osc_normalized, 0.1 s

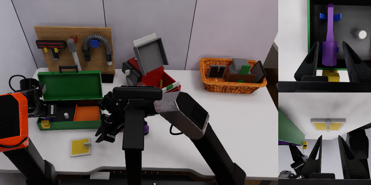R 158 162 60, -11 63 -77, -98 -18 0, 27. L 266 385 58, 51 4 -86, 9 -100 1, 39. Camera -385 -19 859, 70 2 -71, 3 -100 0

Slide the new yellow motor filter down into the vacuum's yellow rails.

[0.000, 0.000, 0.000, 0.000, 0.000, 0.000, 0.39, -0.041, -0.003, 0.047, -0.004, 0.014, -0.001, 0.14]
